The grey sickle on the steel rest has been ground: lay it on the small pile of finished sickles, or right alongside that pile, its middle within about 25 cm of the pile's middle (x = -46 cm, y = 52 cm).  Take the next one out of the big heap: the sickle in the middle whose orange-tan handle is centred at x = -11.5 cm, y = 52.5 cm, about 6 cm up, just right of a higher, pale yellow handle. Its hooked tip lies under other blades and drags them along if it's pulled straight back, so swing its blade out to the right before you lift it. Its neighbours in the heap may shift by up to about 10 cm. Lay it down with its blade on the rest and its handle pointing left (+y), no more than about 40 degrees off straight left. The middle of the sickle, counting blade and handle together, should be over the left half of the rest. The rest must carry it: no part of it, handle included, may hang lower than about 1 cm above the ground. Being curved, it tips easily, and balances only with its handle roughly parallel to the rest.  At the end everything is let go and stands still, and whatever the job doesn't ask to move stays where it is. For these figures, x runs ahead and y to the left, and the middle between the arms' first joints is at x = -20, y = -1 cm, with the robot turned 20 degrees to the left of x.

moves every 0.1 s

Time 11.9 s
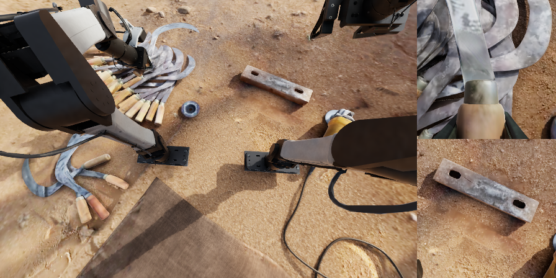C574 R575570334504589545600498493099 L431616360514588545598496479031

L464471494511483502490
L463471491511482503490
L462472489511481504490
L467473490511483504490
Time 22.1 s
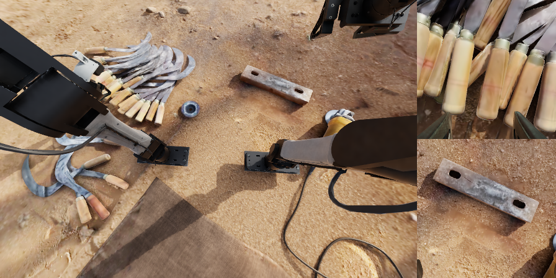C574 R575570334504589545600498493099 L388620336501587550589522460049

L516509511499515496500
L515508510499513496500
L515508509499512495500
L515508509499512495500
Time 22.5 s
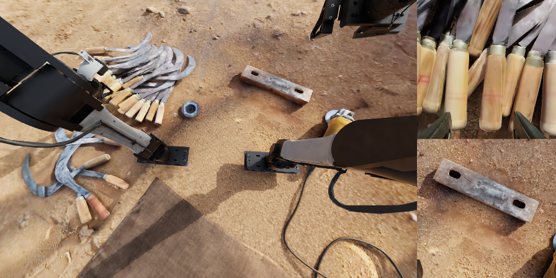C574 R575570334504589545600498493099 L389622338504587549584523451049

L515508509499512495500
L515507507499509494500
L514505504500507494500
L514504502500505494500
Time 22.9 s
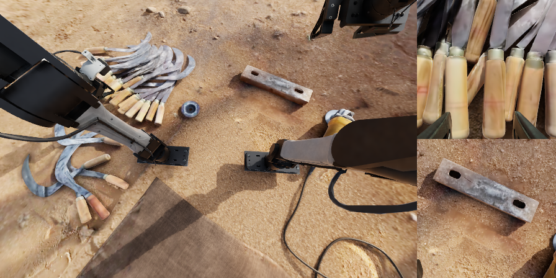C574 R575570334504589545600498493099 L389623340507588547580523444049

L513504501500504494500
L513504501500503494500
L513504501500502493500
L511503501500502494500
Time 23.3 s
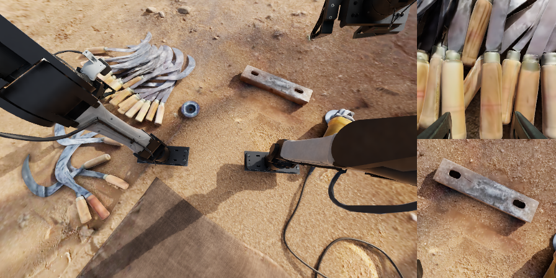C574 R575570334504589545600498493099 L391623340511587547579521443049

L508503501500501496500
L505501501
L502500500
hold
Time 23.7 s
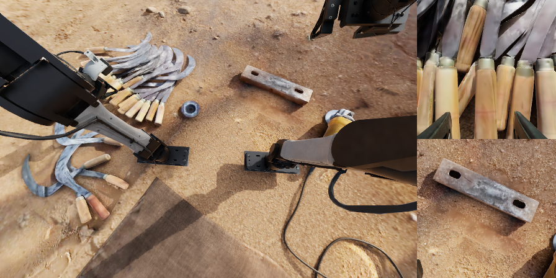C574 R575570334504589545600498493099 L392624341513587548579520442049

hold
hold
L501514505499500500490
L502528510499500500490
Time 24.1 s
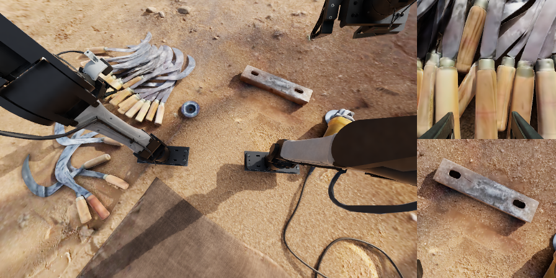C574 R575570334504589545600498493099 L393624342513587548579520441043

L503539513499500500495
L503542512
L498529509
L494521509501497503500
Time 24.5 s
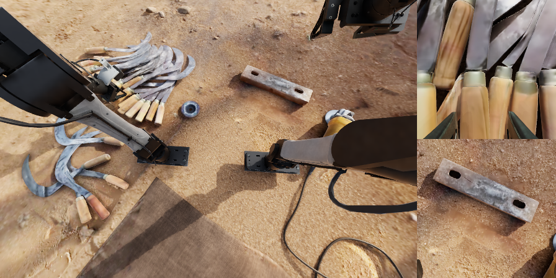C574 R575570334504589545600498493099 L395635345516587546578517440040

L493518508501497503500
L496520506500498502500
L498520504
L499517503
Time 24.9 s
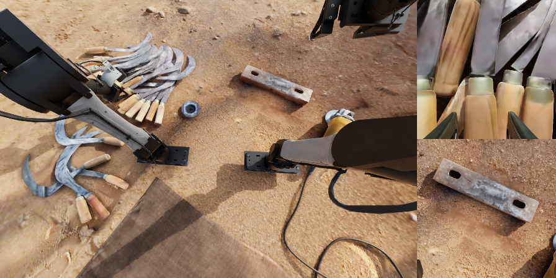C574 R575570334504589545600498493099 L394639347515587548578519440040

L498515502
L498514502499498501500
L499515501498498501500
L499516500498498501500
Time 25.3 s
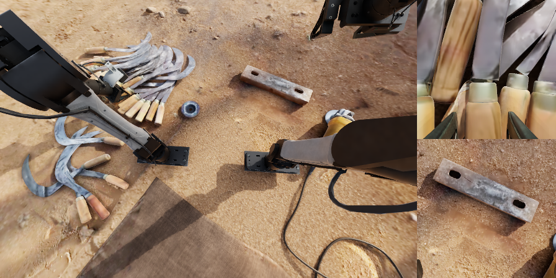C574 R575570334504589545600498493099 L394642348515586548578520441040

L499514499498498501500
L499511498498498501500
L498509498498498501500
L499508497498498501500
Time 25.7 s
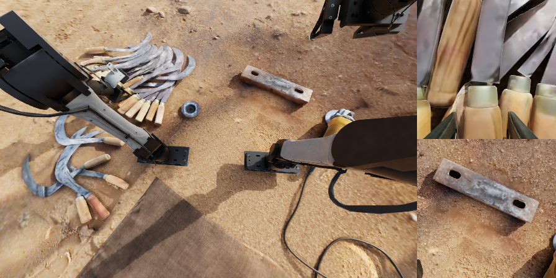C574 R575570334504589545600498493099 L394643349515586549578520441040

L499508497498498501500
L499508497497498500500
L499507497497498500500
L499504498
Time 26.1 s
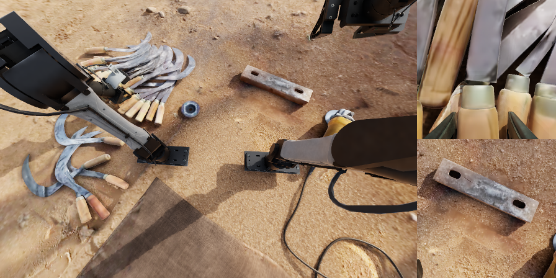C574 R575570334504589545600498493099 L394645348515587547579519441040

L498501499
hold
hold
hold
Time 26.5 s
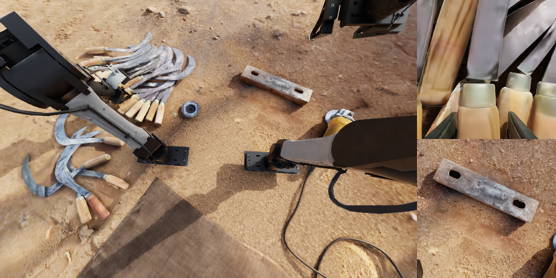C574 R575570334504589545600498493099 L394645348514587547579518442040

L500499499500500501460
L500499499500500501460
L501499499500500500474
L501499499500500500474
L501499499500500500473
L501495497499501501490
L501491495498503502490
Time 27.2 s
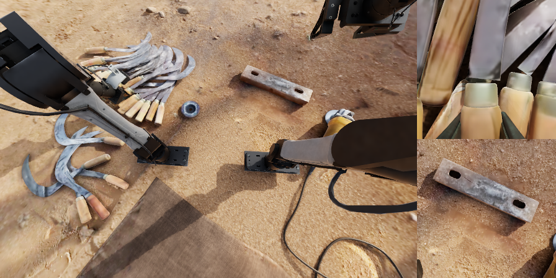C574 R575570334504589545600498493099 L394645348514587547579519442027

L503487488498506503490
L504483481499509504490
L507481474500511504490
L511482468501514503490
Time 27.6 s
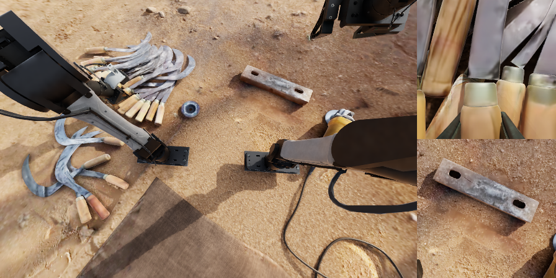C574 R575570334504589545600498493099 L394642346512588546578521440027

L514484466501516503490
L516485466501517502490
L521486466501518501490
L525486466501519500490
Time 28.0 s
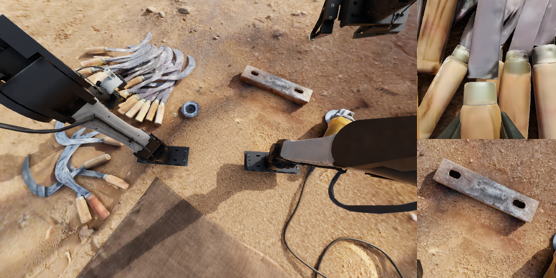C574 R575570334504589545600498493099 L395639339512587547575523438027

L529486468502519499490
L533486470503520499490
L536486475503519498490
L537487478503519497490
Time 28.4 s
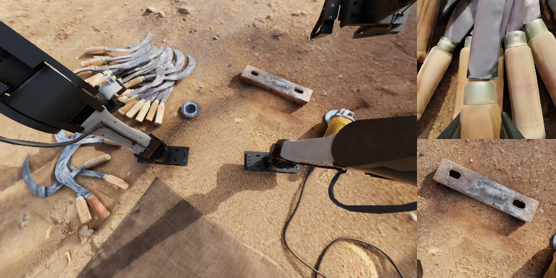C574 R575570334504589545600498493099 L397636331512587548572526435027

L537488482502518495490
L535491486502517494490
L535492487502517494490
L536493488502516493490
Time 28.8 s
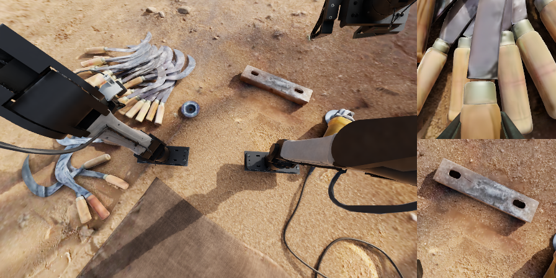C574 R575570334504589545600498493099 L399634328512587548570527434027

L537492487503516493490
L538491487503516493490
L539491488503517492490
L538491489503517492490
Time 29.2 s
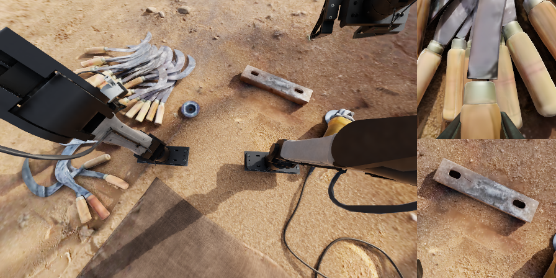C574 R575570334504589545600498493099 L401633326512587548569527433027

L536492491503516492490
L535493493503515492490
L534494493503515492490
L533494494503515492490
